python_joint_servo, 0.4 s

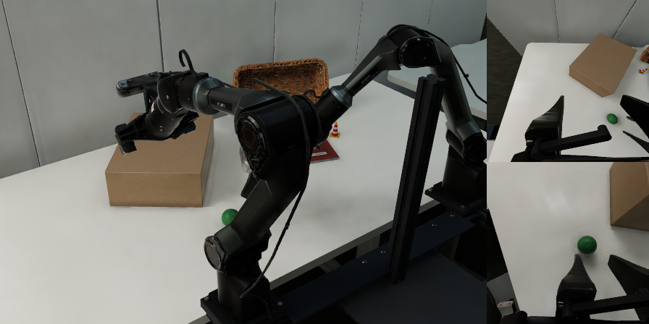R joints 63 119 -67 -18 8 17, 234 120 70, 28 51 -82, 87 -49 -1, 49. L joints 2 60 -43 -2 32 1, 301 316 262, 68 1 -74, 2 -100 0, 101. Camera -592 705 805, 70 -48 -53, -57 -82 0
right.servo_j([1.094, 2.078, -1.175, -0.321, 0.135, 0.290])
right.gripper.move(0.049)
left.servo_j([0.027, 1.049, -0.743, -0.030, 0.566, 0.010])
left.gripper.move(0.101)

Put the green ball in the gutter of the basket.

right.servo_j([1.101, 2.080, -1.176, -0.332, 0.141, 0.281])
right.gripper.move(0.050)
left.servo_j([0.027, 1.050, -0.743, -0.030, 0.566, 0.010])
